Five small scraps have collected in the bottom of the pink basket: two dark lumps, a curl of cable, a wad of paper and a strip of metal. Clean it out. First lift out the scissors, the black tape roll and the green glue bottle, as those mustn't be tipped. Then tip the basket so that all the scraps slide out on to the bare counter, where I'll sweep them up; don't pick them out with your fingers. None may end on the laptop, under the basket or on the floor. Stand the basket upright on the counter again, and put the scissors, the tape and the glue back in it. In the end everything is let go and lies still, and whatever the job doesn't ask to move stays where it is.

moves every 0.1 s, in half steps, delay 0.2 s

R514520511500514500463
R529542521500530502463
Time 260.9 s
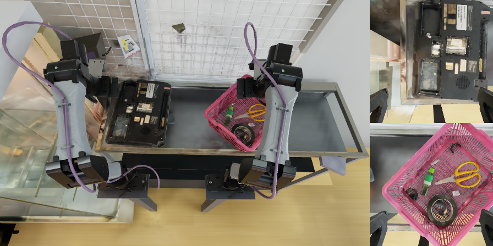C562 R567651364501588548600499499090 L431651366502588547600499497090

R543560534498544502480
R550562541502552502500
R556558549504556501500
R558558549506558501500
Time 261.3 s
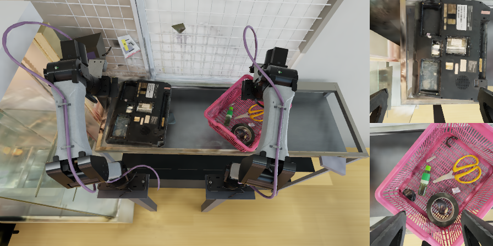C562 R571659366507590544599500485053 L431651366502588547600499497090

R560558549506560501500
R560558549506562499500
R561560547506562499500
R561560545506562499500
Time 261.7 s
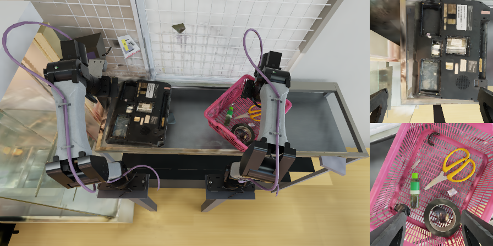C562 R578670372517591539592500460053 L431651366502588547600499497090

R561562543506562499500
R564562542506562499500
R562564539504562499500
R560566537504562499500
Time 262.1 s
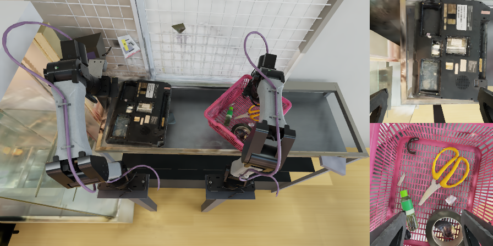C562 R585681378526591532577500437053 L431651366502589547600499497090

R557568532505562497500
R556568530505562497500
R552568526505562495500
R549570521505562497500
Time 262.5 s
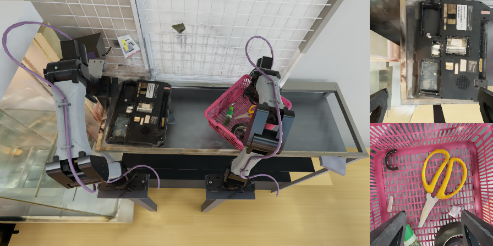C562 R591694383532592521557499418053 L431651366502589547600499497090

R544570516507552495500
R538570513507542493500
R531554508507530493500
R524560500503520492500
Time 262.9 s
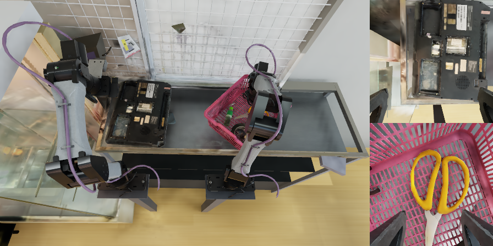C562 R596707385536592513536499407053 L431651366502589547600499497090

R521558498501512494500
R519552497501508494500
R517546497501506494500
R515540497501506494500
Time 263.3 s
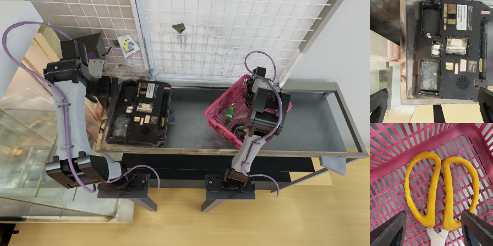C562 R597716385537592511531499405053 L431651366502589547600499497090

R514534499499506494500
R513532496499506496500
R513530494497506495500
R512526490497506495500
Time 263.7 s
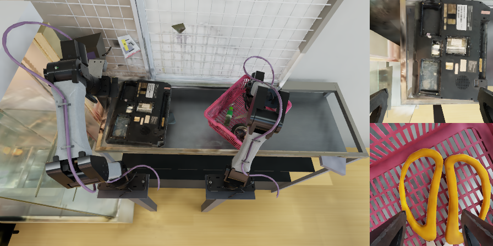C562 R598721386538592513530501405053 L431651366502589547600499497090

R510526490497504495500
R508528487496504497500
R507532485494504497500
R503536484494504499500
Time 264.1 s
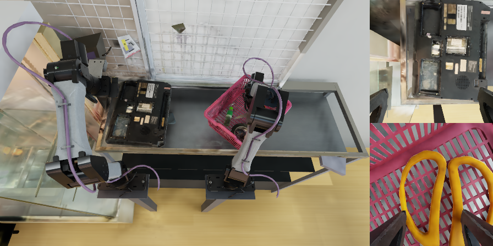C562 R599722387539591514530502405053 L431651366502589547600499497090

R501536482492504501500
R499536482491504503500
R498536479491502505500
R498536479491502505500
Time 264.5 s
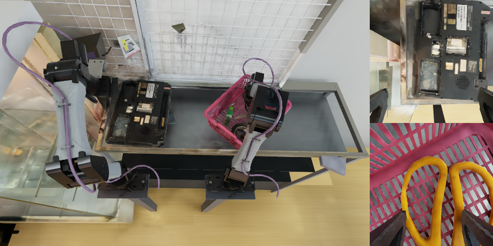C562 R600722388541590515529502404053 L431651366502589547600499497090

R498536479491502505500
R498536479491502505500
R498536479489502504500
R496536479489502504500
R498510477491502505500
R500484476491502505500
R503468472491504505500
R505450470491506503500
R508456479496504501500
R508464487
R506494491
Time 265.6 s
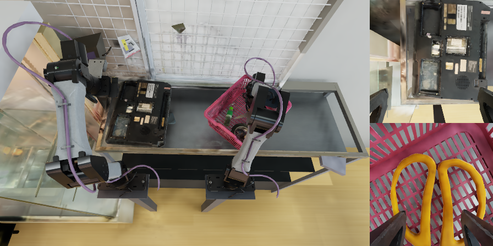C562 R600719385539591510528499404053 L431651366502589547600499497090

R504512491
R501518492
R501524492
R503524494
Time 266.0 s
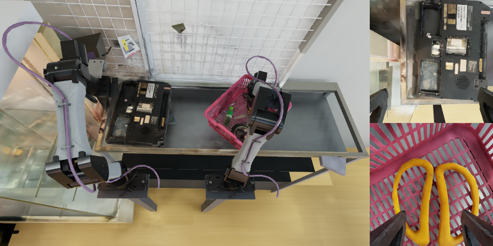C562 R600719384539591511528500404053 L431651366502589547600499497090

R503528494
R503530492
R501530492
R501530492
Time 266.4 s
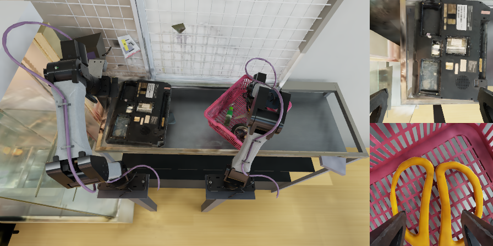C562 R600721384540591512528501404053 L431651366502589547600499497090

R503526492
R501522492
R501516492
R502514490
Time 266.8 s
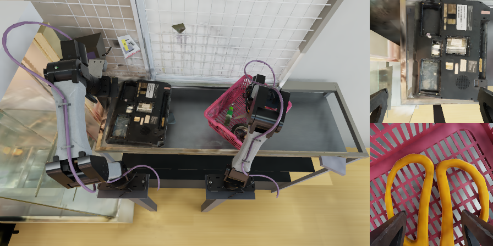C562 R600723384540591512528501404053 L431651366502589547600499497090

R502514488
R502514488494502501500
R500514488494502501500
R500514488
R502514488
R500514490494502501460
R500514490494502501460
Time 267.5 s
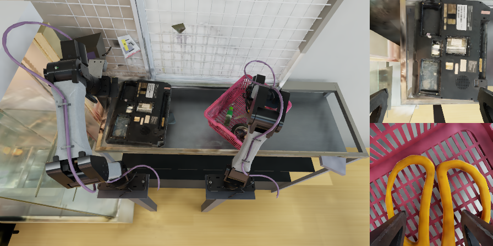C562 R601723385540591513528501404053 L431651366502589547600499497090

R497512491495500503465
R495512493497500504467
R495512493495500503467
R495512493495500503467
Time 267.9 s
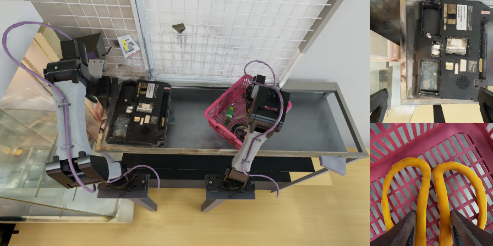C562 R601723384541590512527500404034 L431651366502589547600499497090

R495512493
R495512493
R495512493
R495512493
R495512493
R495512493
R495512493
R495512493
R494480497498500502490
R494448501500500500490
R490408500
R487370506
R480338511509498497490
R471324513511496498490
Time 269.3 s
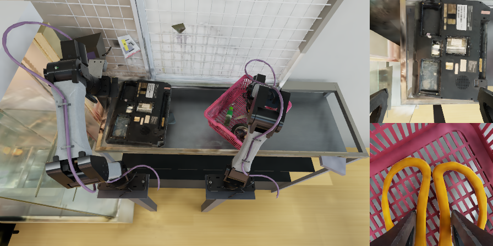C562 R601719383540591507527496404034 L431651366502589546600499497090

R443344512506488499490
R421368512502484500490
R405406510498482500490
R403428511498484500490
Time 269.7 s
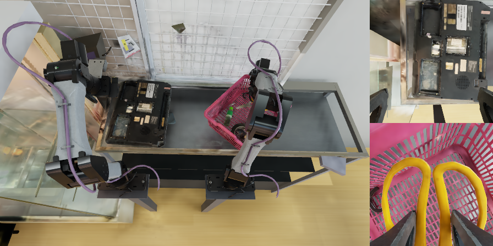C562 R595698388540591514532500405034 L431651366502589546600499497090

R415442509502488498490
R422446515504490499490
R424452519507492497490
R427454524507492497490
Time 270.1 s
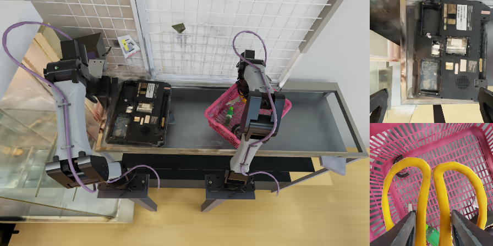C562 R580693391537592515542498409034 L431651366502589546600499497090

R422462527505490497490
R422468525503490496490
R427470524503492496490
R425466523503492494490
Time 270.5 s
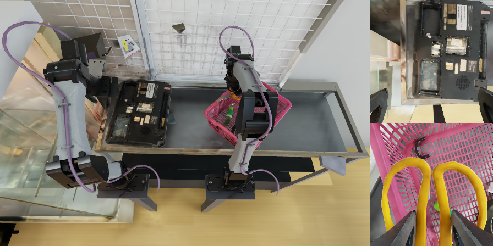C562 R567690395535592519549499413034 L431651366502589546600499497090

R425466523505492495490
R427466522505490495490
R425468521505490497490
R425468523503490496490
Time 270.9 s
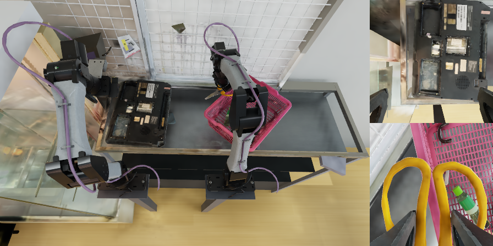C562 R553689400533592522555499417034 L431651366502589546600499497090

R429468522503490496490
R429486520503490496490
R432502516503490496490
R441512514503490494490
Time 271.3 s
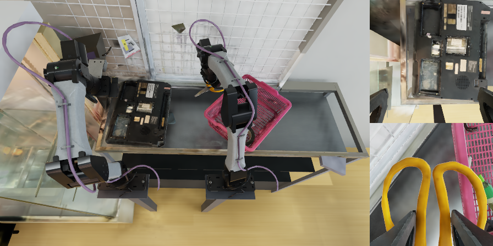C562 R542689404532592524561500420034 L431651366502589546600499497090

R455530512505488495490
R471542513507488497490
R483548515509488497490
R489556516509486497490
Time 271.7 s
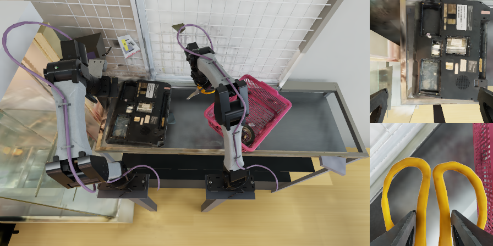C562 R533697405531592523566497425034 L431651366502589546600499497090

R488560520510484500490
R488552520510484500490
R488546522510484500490
R486536524512486502490
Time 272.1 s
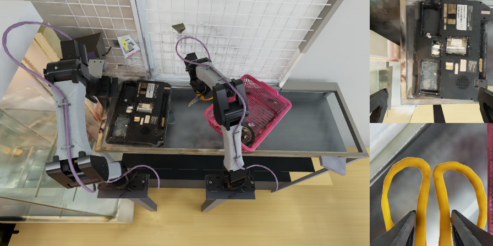C562 R533710404531592523570495429034 L431651366502589546600499497090

R486524522512488502490
R488522520510490502490
R489516518508492501490
R489512516508494503490
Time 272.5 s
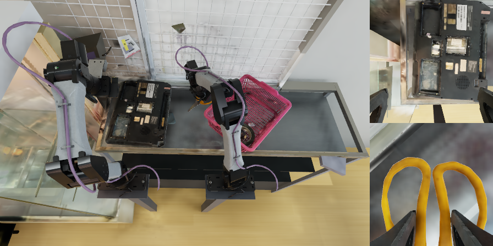C562 R533717405530592527573496432034 L431651366502589546600499497090

R490508512506496503490
R490506510506496501490
R490504510506498501490
R492504509
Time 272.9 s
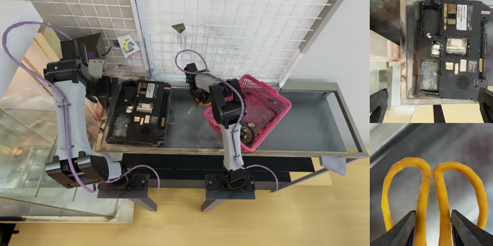C562 R532721406528592528574497433034 L431651366502589546600499497090

R493504507
R493500507
R495500507
R495496507
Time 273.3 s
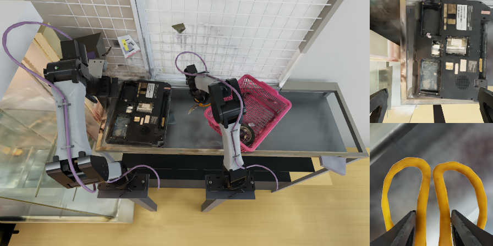C562 R532723406528592529574498433034 L431651366502589546600499497090

R495496505
R494496501
R496496501
R496494501
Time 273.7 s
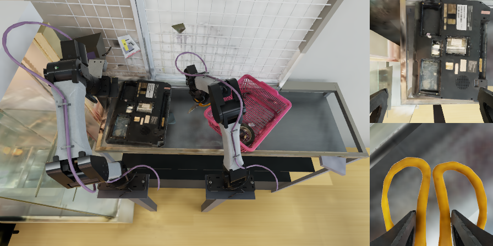C562 R532724407528591530574499433034 L431651366502589546600499497090

R496494499
R496494499
R498494500
R498496500
R498496500
R498496500
R498496500
R498496500
R500496500
R502496500
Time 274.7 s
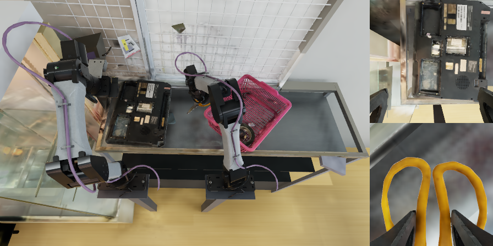C562 R531724407528591530575499433034 L431651366502589546600499497090

R502496502
R502496500
R502496500
R502496500
R502496500
R502496500
hold
R502496502
R500496502
R500496502
R500496502500500500520
R500496502500500500520
R499496504502500500518
R499496506
R497496506
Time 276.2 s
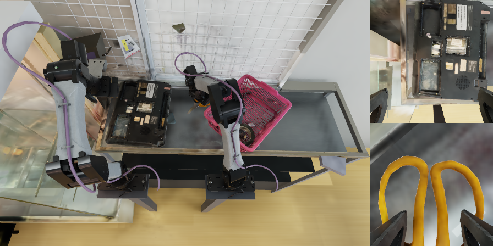C562 R532724406529591529575498434052 L431651366502589546600499497090

R497496506
R499464506
R499430504
R504390499501494504500
R512364492499490508500
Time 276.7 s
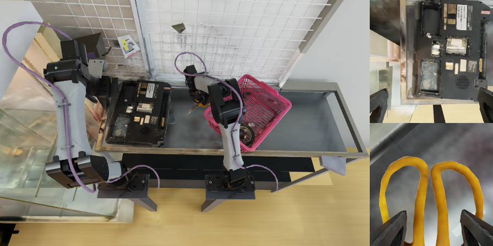C562 R531722406529591529575498434052 L431651366502589546600499497090

R525360474492484511500
R535370462488482512500
R549392442481478513500
R553404432479476513500
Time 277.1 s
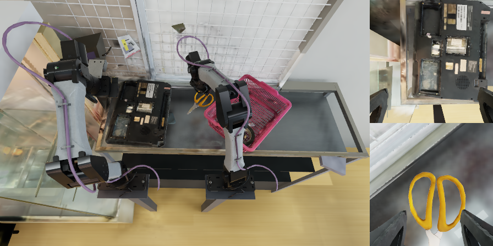C562 R534698408523591535578504438052 L431651366502589546600499497090

R563418422479474515500
R569428419481474515500
R567454418483474515500
R561482421483474513500
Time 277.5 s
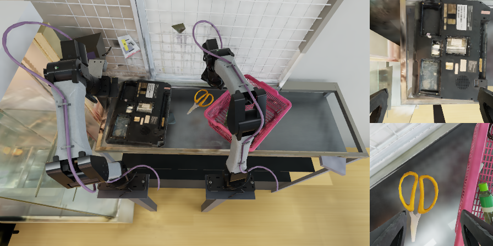C562 R546682399516594531583505444052 L431651366502589546600499497090

R550506426483474513500
R542534434483474513500
R539550440487476514500
R534554447489476514500
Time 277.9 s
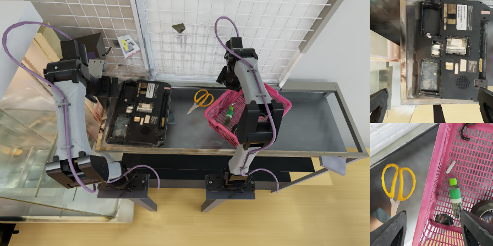C562 R557678390510595528586505450052 L431651366502589546600499497090

R518564465495478515500
R507572481499478516500
R498580487499478516500
R495584495501480514500
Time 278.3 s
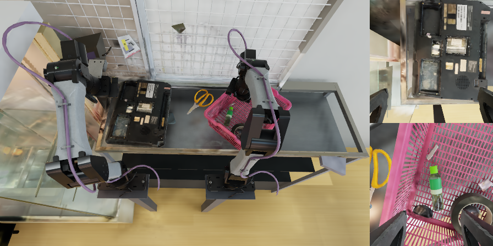C562 R565688379504598520590505457052 L431651366502589546600499497090

R494584501504484513500
R491586505504486513500
R489586506506490511500
R488584510504494511500
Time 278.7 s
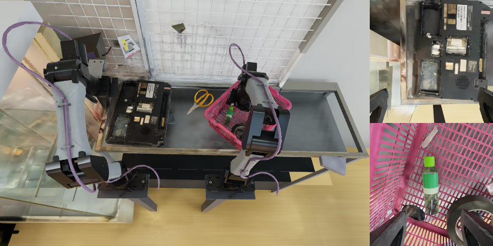C562 R565700375499598518593508463052 L431651366502589546600499497090

R488572510505496509500
R488562512503498509500
R488554510503498509500
R487550506503498509500
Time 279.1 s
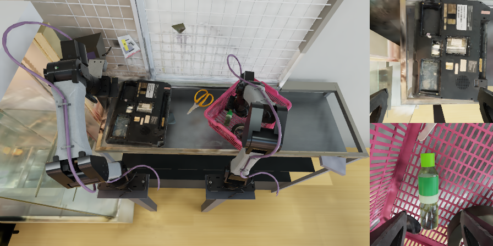C562 R565709375498598518593509465052 L431651366502589546600499497090

R486548501501498508500
R486544501499498508500
R486540501499498508500
R486540500498500510500
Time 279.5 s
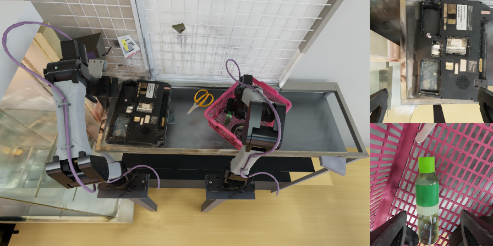C562 R565714376498598520593509465052 L431651366502589546600499497090

R485540495496500509500
R485538495496500509500
R485536495496500509500
R485530493496498509500
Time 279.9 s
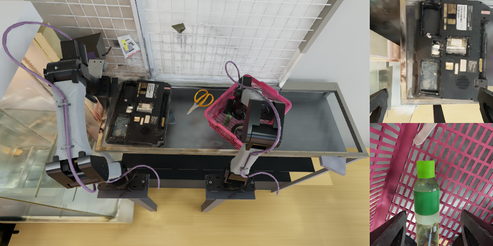C562 R565717377498598521593510465052 L431651366502589546600499497090

R485526493496498509500
R485524493496500509500
R485524491494500509500
R484524489494500509500
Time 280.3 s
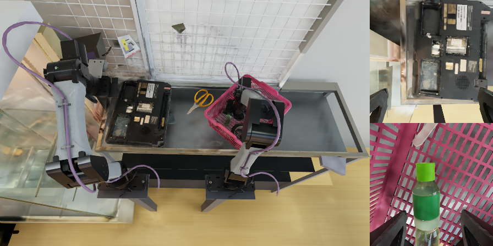C562 R565718378498598522593510465052 L431651366502589546600499497090

R486520489495500507500
R489512494
R494504501
hold
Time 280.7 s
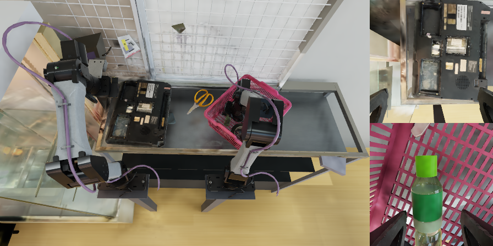C562 R564721376495598519593512466052 L431651366502589546600499497090

hold
hold
hold
R500502500500500500494
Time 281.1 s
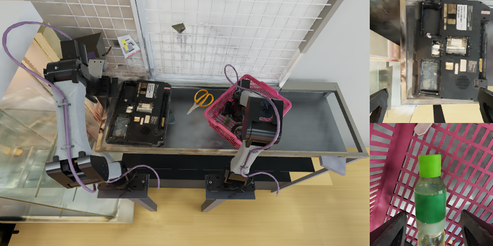C562 R563721376494598520593513465052 L431651366502589546600499497090

R502506498500500500494
R502506498500500500460
R502504498500500500460
R500502498500500500470
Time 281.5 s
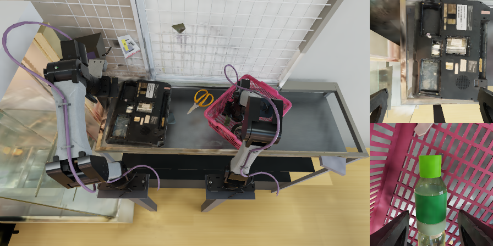C562 R563722377494598520593513465031 L431651366502589546600499497090

R502502498500500500474
R502502498500500500474
R502502498498500500474
hold
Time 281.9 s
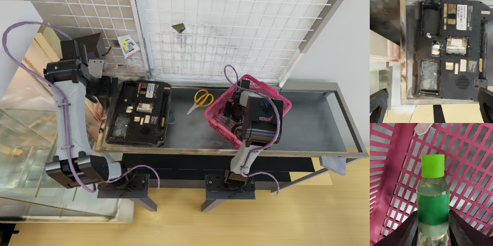C562 R563722377494598520593513465027 L431651366502589546600499497090

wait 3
R498470500
R494440499
R491398503502500500490
R489364506506500499490
R487340504509498497490
R485336495504496499490
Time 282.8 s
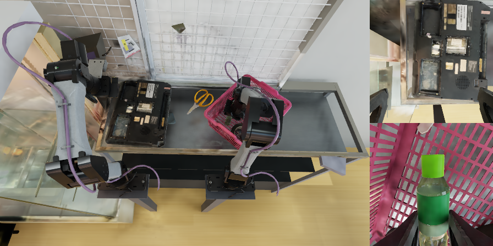C562 R562713377493598518593513465027 L431651366502589546600499497090

R476348488500492500490
R466356484496488499490
R447388491494488499490
R431416498496488499490
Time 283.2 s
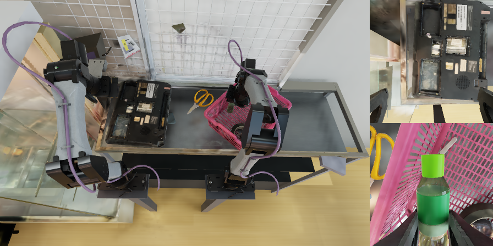C562 R560690381493597522594514469027 L431651366502589546600499497090

R431448502494490499490
R431484510492494499490
R433498523494496499490
R432504529498496498490
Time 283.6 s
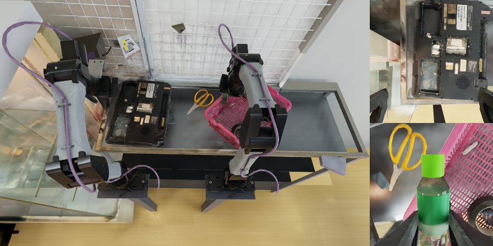C562 R548680383490598520596514477027 L431651366502589546600499497090

R433512535502496498490
R435516537506496499490
R437520544508496499490
R438524550510496500490
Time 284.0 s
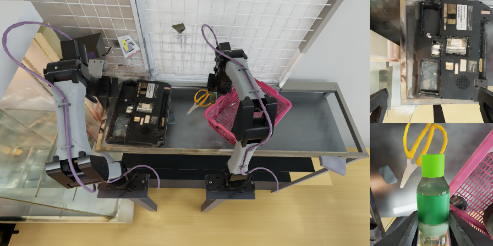C562 R538685386490598514597513481027 L431651366502589546600499497090

R436526554512496500490
R438526552514494500490
R436528552514494500490
R436528554514494500490
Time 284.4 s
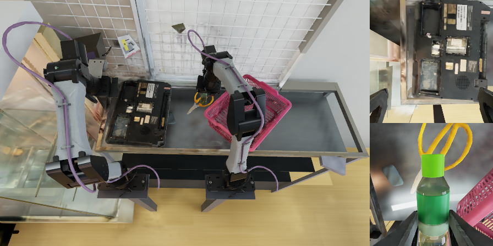C562 R526694390489599512598512486027 L431651366502589546600499497090

R435526556514494500490
R435530556514494500490
R436534554512494502490
R440534550512494502490
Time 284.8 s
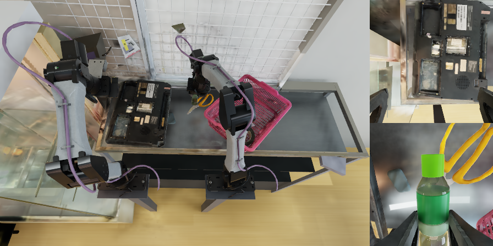C562 R516703395489599512599512492027 L431651366502589546600499497090

R447536546512494502490
R455534539512494502490
R463522534512496502490
R470516531512498502490
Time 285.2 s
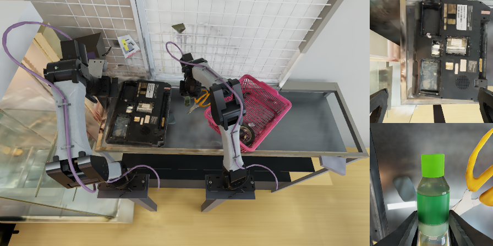C562 R509713399489599511599512496027 L431651366502589546600499497090

R476510530514500502490
R481506527512500502490
R484508524512500502490
R489510518508500499490
